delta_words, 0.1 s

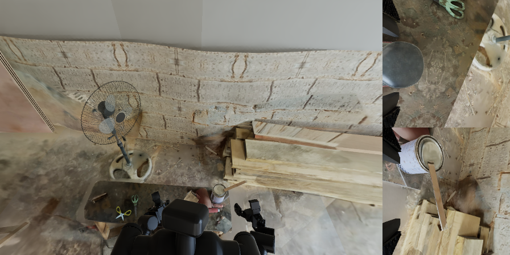R 344 1226 456, -15 58 80, 98 -2 19, 82. L -246 1343 475, -23 82 52, 91 0 41, 82. Camera 1443, 0 73 69, 100 0 0

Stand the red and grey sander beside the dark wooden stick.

L left 2 down 7 away 4 tipaway 0
